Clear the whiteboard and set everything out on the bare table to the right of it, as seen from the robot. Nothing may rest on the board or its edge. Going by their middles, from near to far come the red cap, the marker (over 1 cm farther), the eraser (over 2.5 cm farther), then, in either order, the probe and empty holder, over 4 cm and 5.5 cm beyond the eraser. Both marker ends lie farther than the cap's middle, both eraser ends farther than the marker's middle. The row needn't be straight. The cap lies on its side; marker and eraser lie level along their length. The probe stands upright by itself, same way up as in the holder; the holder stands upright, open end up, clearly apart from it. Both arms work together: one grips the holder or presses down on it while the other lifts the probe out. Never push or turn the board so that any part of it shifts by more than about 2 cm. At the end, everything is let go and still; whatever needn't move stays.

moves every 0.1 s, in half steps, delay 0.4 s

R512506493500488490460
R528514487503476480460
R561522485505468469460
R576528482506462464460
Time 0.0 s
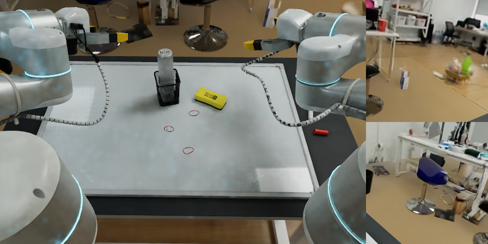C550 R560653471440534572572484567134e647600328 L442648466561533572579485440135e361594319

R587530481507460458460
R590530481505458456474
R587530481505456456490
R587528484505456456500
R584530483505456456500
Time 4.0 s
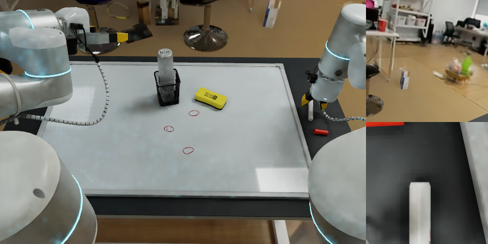C550 R615711435500600499403500524041e633559338 L442648466561533572579485440135e361594319

R500500503501500502493
R501500502500500500493
R503474500
R503448500
R499438506
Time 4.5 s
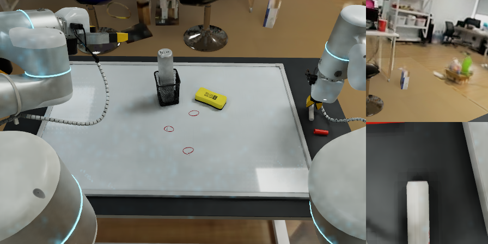C550 R615711435500600500403500525015e633558338 L442648466561533572579485440135e361594319

R494448505
R491472501
R494488502
R496498501
hold
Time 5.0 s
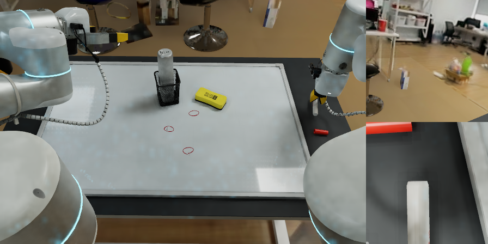C550 R616701435501600500403501525015e632554336 L442648466561533572579485440135e361594319

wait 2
R502498493501514502485
R507500485501528502490
R511502475500542500490
R515504467499550498490
R515504462497554500490
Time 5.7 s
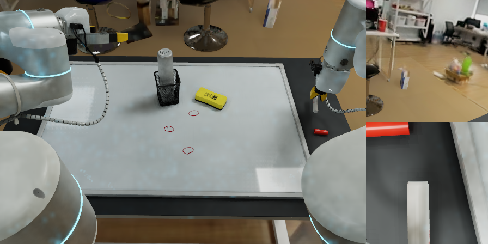C550 R615700435500600500405500532015e631551335 L442648466561533572579485440135e361594319

R513508461497558500490
R515508462499558498490
R513508461497556500490
R512508459498558501490
R515506462500558500490
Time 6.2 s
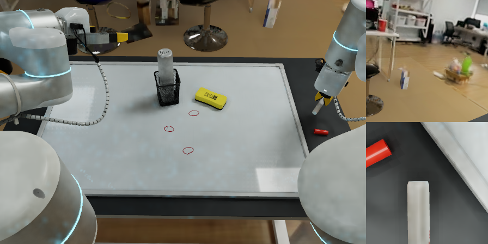C550 R619700428500600501433499574015e628547335 L442648466561533572579485440135e361594319

R515514459497554500490
R515518462497552500490
R510530470499542498490
R510538476499530498490
R503544480497516500490
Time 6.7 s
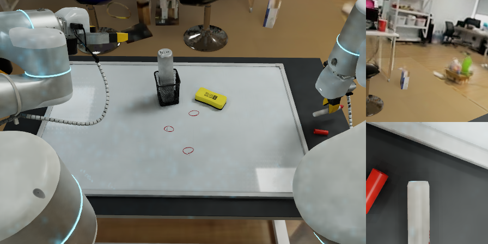C550 R623700421499600501476498597015e625544337 L442648466561533572579485440135e361594319

R503542488497506500490
R504528495
R506514498
R506506501499502498520
R504502502500502500520
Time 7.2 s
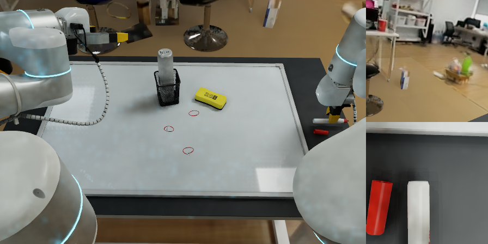C550 R624709416499600501500499600015e623546341 L442648466561533572579485440135e361594319

R501502502500500500516
hold
hold
hold
R497476500
